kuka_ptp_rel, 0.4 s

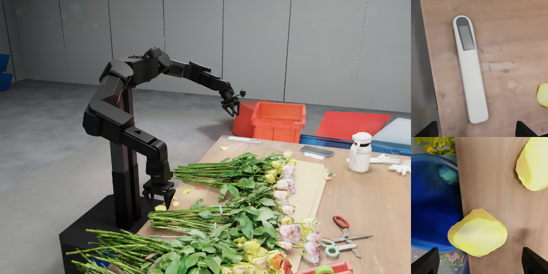R joints -53 66 71 -66 6 69 1, 362 -536 23, 1 0 -100, 100 -3 1, 65. L joints 37 -69 -51 112 83 27 -50, 419 323 147, 46 -24 -85, -18 -97 17, 59. Camera 973 -1739 788, -31 89 -34, 94 33 0

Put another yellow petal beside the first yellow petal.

R: PTP_REL {A1 0.19, A2 -0.18, A3 -0.42, A4 0.00, A5 0.12, A6 0.19, A7 0.11}
R: GRIP(66.8)
L: GRIP(59.6)
